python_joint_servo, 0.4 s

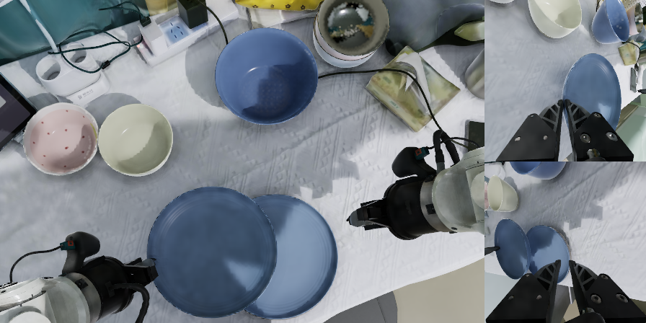R joints -85 14 45 -139 137 17 -19, 211 -180 112, 17 48 -86, -19 -84 -51, 17. L joints 89 -13 -57 -129 -119 38 27, 268 139 89, 16 -54 -83, -15 -84 52, 3. Camera 169 25 965, 22 -9 -97, -36 -93 0
right.servo_j([-1.490, 0.242, 0.777, -2.425, 2.385, 0.299, -0.338])
right.gripper.move(0.017)
left.servo_j([1.548, -0.223, -1.001, -2.244, -2.070, 0.658, 0.474])
left.gripper.move(0.003)

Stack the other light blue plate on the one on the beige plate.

right.gripper.move(0.018)
left.servo_j([1.534, -0.359, -0.938, -2.325, -2.080, 0.605, 0.669])
left.gripper.move(0.000)
